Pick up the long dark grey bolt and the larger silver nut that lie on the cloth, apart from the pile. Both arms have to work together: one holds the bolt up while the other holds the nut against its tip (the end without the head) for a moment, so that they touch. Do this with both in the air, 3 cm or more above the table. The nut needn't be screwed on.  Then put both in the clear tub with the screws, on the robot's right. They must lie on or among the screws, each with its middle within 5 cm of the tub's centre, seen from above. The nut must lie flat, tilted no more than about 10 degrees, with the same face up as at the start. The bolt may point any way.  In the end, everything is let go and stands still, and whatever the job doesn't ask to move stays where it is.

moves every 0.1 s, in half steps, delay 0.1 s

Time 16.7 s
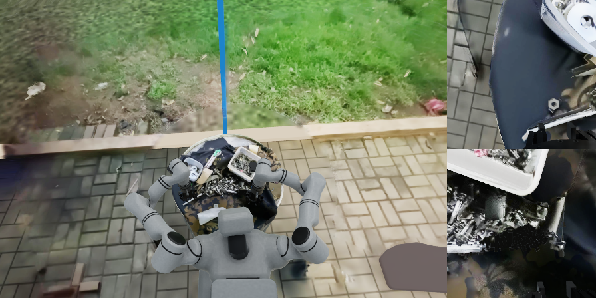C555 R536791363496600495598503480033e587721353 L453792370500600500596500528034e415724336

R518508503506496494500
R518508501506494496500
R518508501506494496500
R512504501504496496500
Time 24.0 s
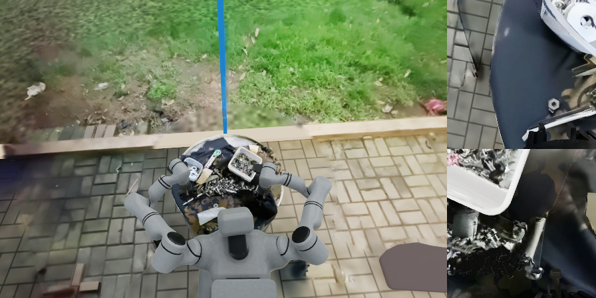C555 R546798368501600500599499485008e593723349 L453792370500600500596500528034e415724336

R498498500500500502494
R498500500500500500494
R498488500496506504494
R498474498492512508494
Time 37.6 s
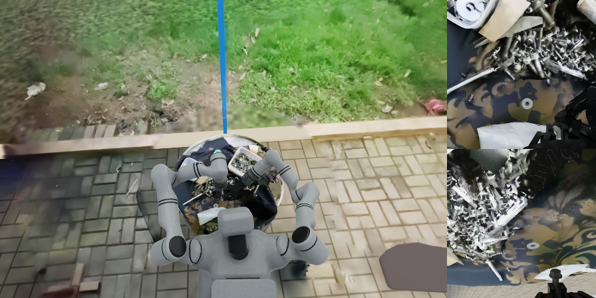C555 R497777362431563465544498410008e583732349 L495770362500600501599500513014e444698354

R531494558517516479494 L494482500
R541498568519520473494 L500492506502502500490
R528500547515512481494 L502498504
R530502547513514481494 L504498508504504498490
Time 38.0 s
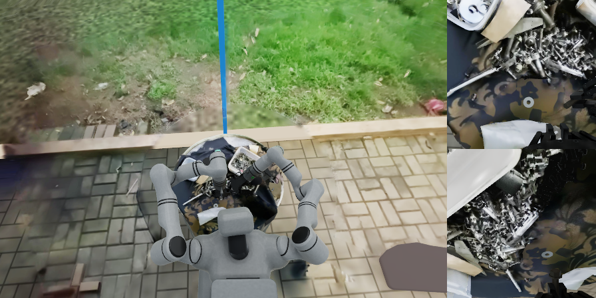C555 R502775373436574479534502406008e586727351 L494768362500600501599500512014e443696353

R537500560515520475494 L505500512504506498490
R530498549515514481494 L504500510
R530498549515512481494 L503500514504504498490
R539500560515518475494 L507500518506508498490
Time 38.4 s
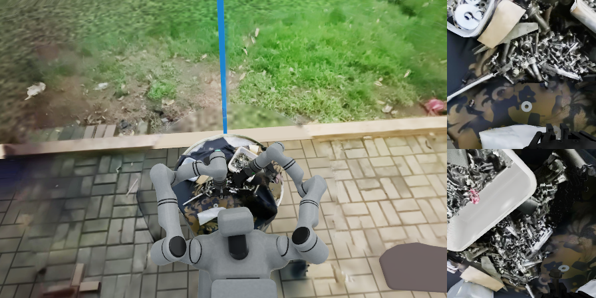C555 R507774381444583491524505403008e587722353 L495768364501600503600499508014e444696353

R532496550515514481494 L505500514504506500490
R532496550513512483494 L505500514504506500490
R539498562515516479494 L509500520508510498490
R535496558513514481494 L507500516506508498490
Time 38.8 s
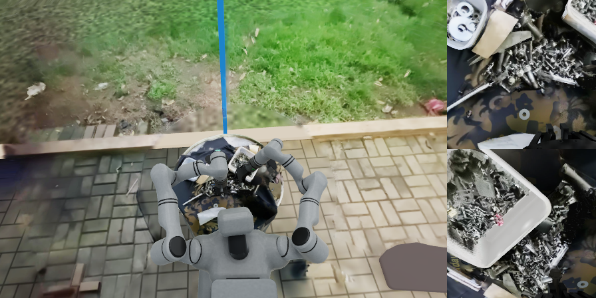C555 R513773392455589504514511402008e585716355 L496768368502600507600498502014e444696353

R535496556513512481494 L507502514506508498490
R543496564513516479494 L507502516506508498490
R545494568513516479494 L507500518506508498490
R543496568511514482494 L507502516506508498490
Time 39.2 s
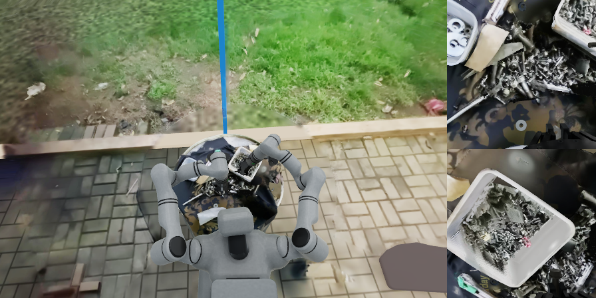C555 R520772403467593514506517402008e582711356 L498768371503599511600497496014e444697354

R545496570511512484494 L507502518506508498490
R547496572511512484494 L507502516504508498490
R532496550509508488494 L504502510
R528512545506508490494 L503502512504506500490
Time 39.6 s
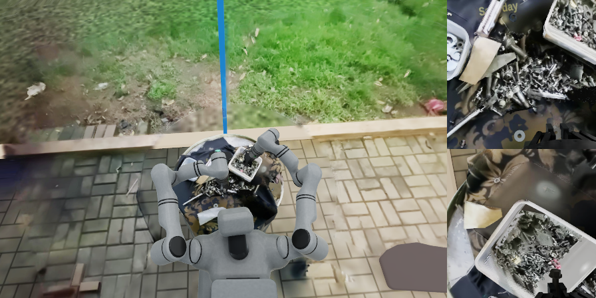C555 R527772414477595521501522403008e578707358 L499768374505599514599496491014e444697354

R534530554506508490494 L505502516506508500490
R539536556507508488494 L507500516506508498490
R524524535504506492494 L506500510
R511528517 L502500508
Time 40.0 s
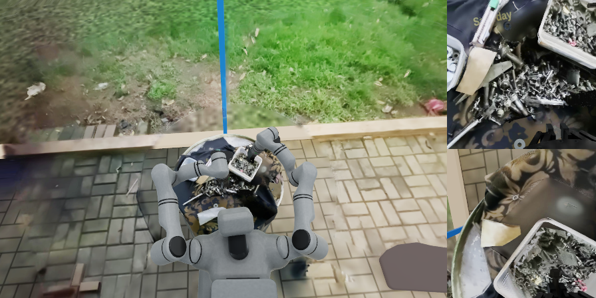C555 R532777423482595525498525403008e574707358 L500768376506598517599497485014e444697354

R508536506 L502500506502502500490
R512540503 L502500506
R512534503 L502500504502504500490
R510526504 L502500504
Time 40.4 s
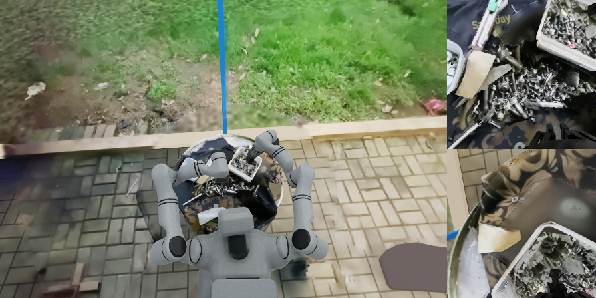C555 R531783423482595526497525403008e573710358 L500769377506598518599497484014e444697354

R510522504 L502500504
R512520505
R512518505 L502500504
R512518505 L502500504502502498490
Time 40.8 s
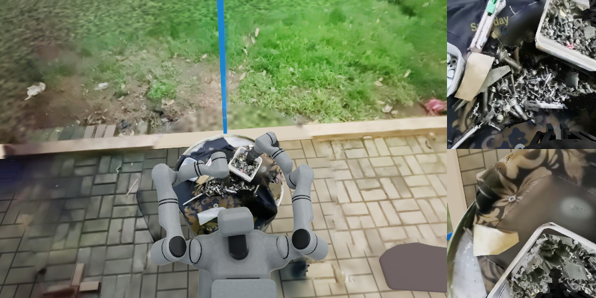C555 R531787423482595525498525403008e573712358 L501769378506598518598497483014e444697354

R512518505 L502500504
R512514503
R512508503
R512504505
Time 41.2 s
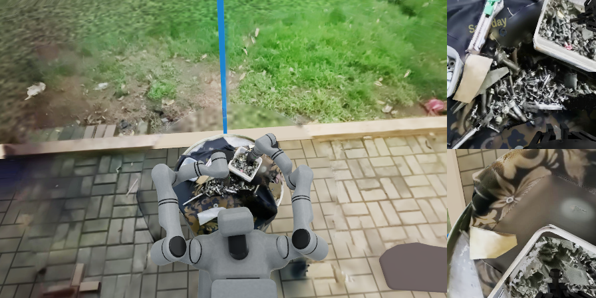C555 R531789423482595525497525403008e573713358 L501769378507598518598496482014e444697354

R510502504
R510502504
R510502504
R510502502
R510502502
R510502504
R512504505
R512502505
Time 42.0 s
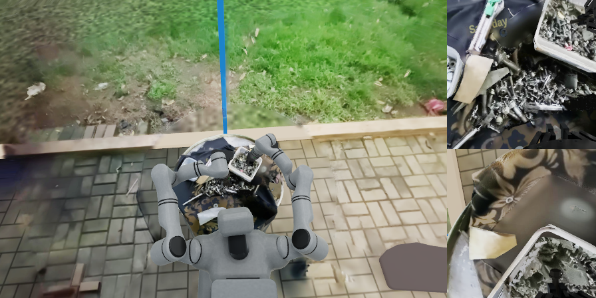C555 R531789423482595525497525403008e573713358 L501769378507598519598496482014e444697354

R510502504
R510502504
R510502504
R510502504
R510502504
R506500502
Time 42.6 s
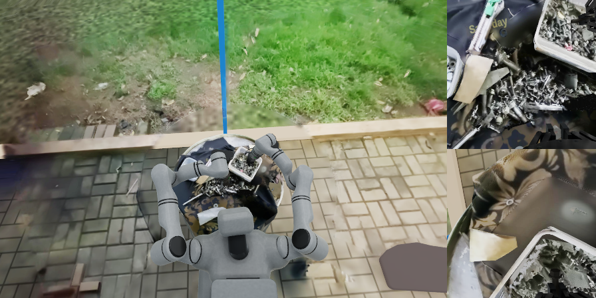C555 R532789424483595526497526403008e573713358 L501769378507598519598496482014e444697354

hold
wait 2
R502500500500500498515
R502500500500500498515
R500500500500500500512
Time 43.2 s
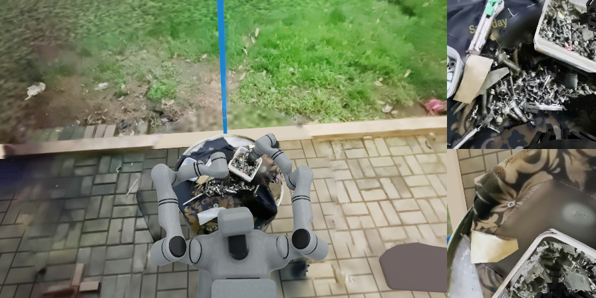C555 R532789424484595526498526403019e573713358 L501769378507598519598496482014e444697354

hold
hold
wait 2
R502482498 L509504516504508500490
R502462496 L521506531510516498490
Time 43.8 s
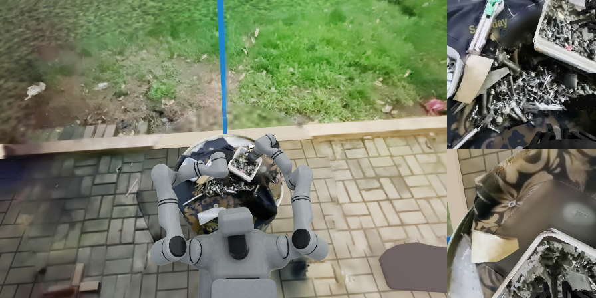C555 R533789424484595526498526403021e574712358 L501769379508598520598496479014e444698354

R510440496 L526510539512518497490
R518430497500498502500 L530512541512520497490
R526426497 L528514543512518499490
R516450501 L519510525506510498490
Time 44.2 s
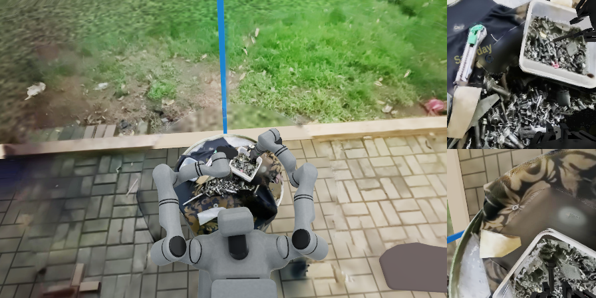C555 R536777422483595525498525403021e577707358 L507770388513595528594498465014e445699354

R528462499502496504500 L523506529504508498490
R548462494500494508500 L532506548508512498490
R570458495500498506500 L539506558510514498490
R548474498 L528506535504510500490
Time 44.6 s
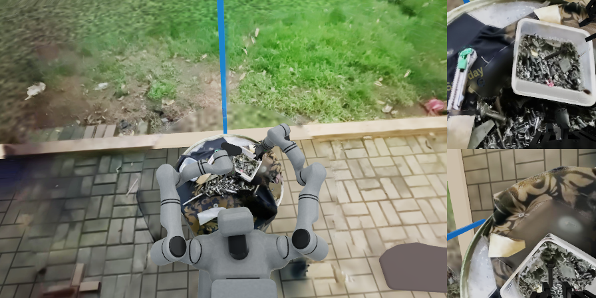C555 R544769422479595525500525403021e584704357 L513771397517593532590499457014e449701354

R544476496500498506500 L528502535502504500490
R554474493500494508500 L536502548504506500490
R576470496500498508500 L541502556504506498490
R552480496 L528502535
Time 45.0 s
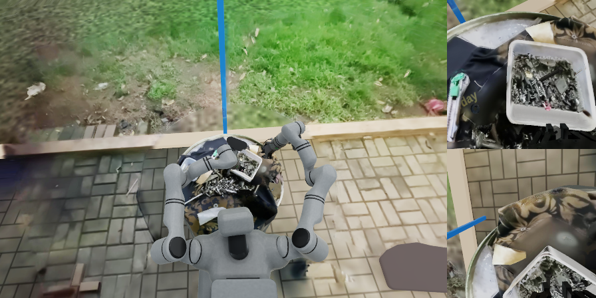C555 R554764421473593524503526403021e591702354 L518772407518592533588500452014e456701355

R538484498498500504500 L527520531500502498490
R530484495 L532536538
R534482498500500504500 L532544540502502500490
R518486499 L521528521
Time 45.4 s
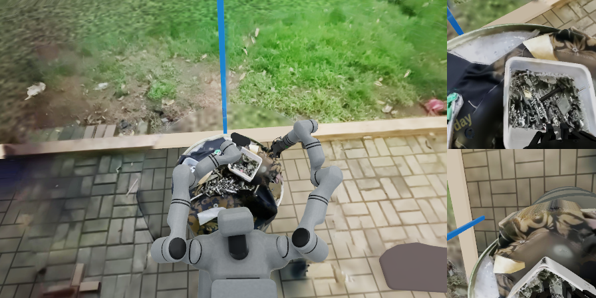C555 R561761420471593523504525403021e594700353 L523777415520592534587500451014e463703354

R510496498 L512530505
L506534502
L504538502
L500534502
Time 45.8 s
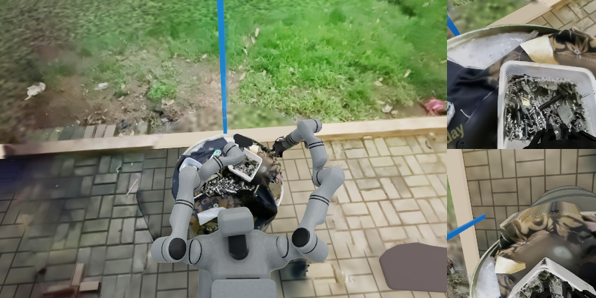C555 R562760420471593523503525403021e595700352 L525782416520592535587500450014e467706353

L500526500
L500522500
L500520500
L500520500
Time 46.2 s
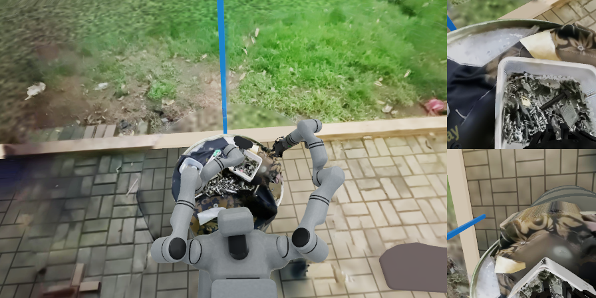C555 R562760420471593523503525403021e595699352 L526786417520592535587500450014e468708353

L500518500
L500518500
L498512500
L498508500
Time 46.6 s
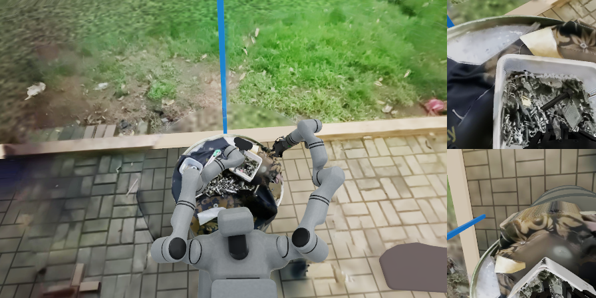C555 R562760420471593523503525403021e595699352 L526789417520592534587500450014e469709353

hold
hold
hold
hold
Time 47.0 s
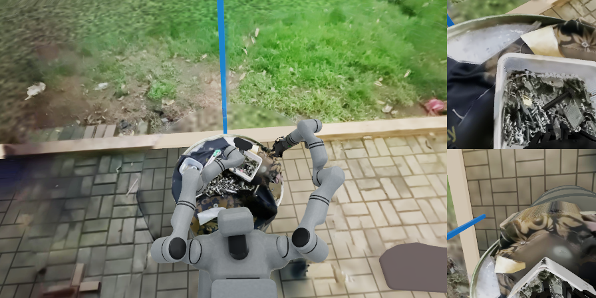C555 R562760420471593523503525403021e595699352 L526789417519592534587500450014e469710352

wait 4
L500500498500500500514
L500500498500500500513
L500500500500500500511
L500500500
hold
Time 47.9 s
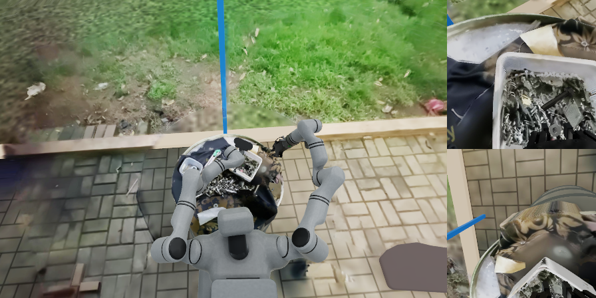C555 R562760420471593523503525403021e595699352 L526789417519592534587500450026e469709353

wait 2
L498484496
L494468492
L485434477
L476410465
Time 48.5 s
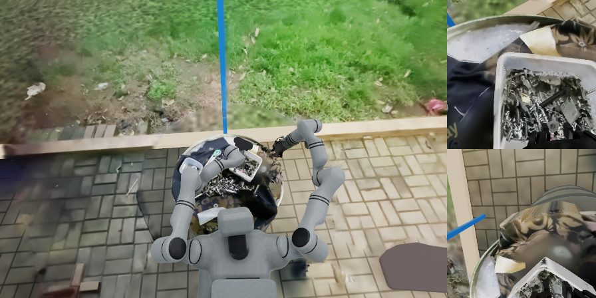C555 R562760420471593523503525403021e595699352 L525784414519592534587500451026e465707353

L470410461
L468426460
L475452469
L483468481
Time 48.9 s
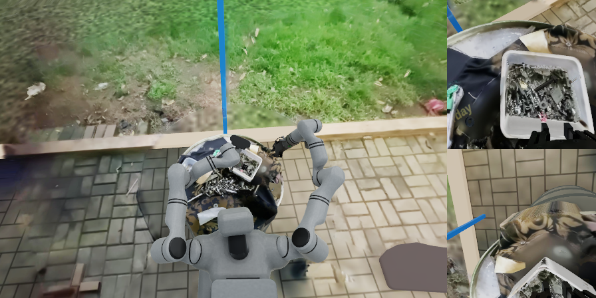C555 R562760420471593523503525403021e595699352 L520769405519592534587500450026e457700355

L490486492
L496494498
hold
hold
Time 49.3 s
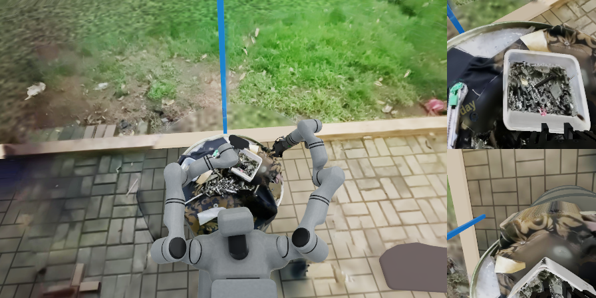C555 R562760420471593523503525403021e595699352 L519768404519592534587501450026e454699355

hold
hold
hold
hold
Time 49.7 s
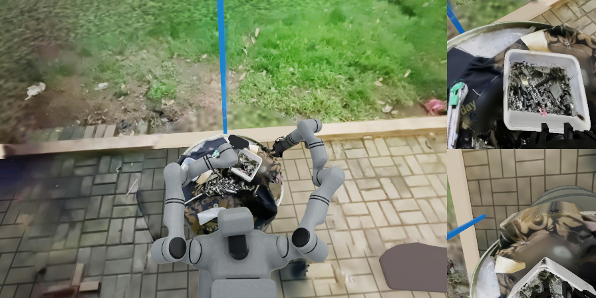C555 R562760420471593523503525403021e595699352 L519767404519592534587500450026e454699355

hold
hold
hold
hold
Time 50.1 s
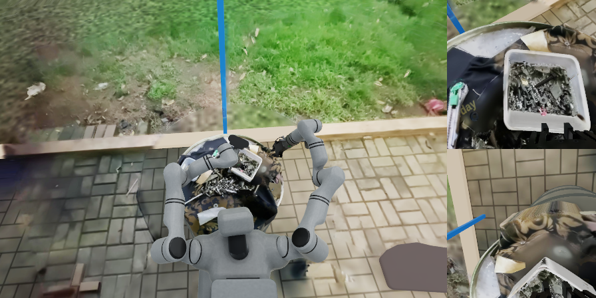C555 R562760420471593523503525403021e595699352 L519767404519592534587500450026e454699355

hold
hold
hold
hold
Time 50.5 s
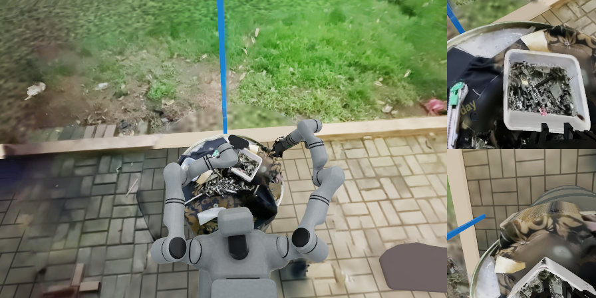C555 R562760420471593523503525403021e595699352 L519767404519592534587500450026e454699355

done
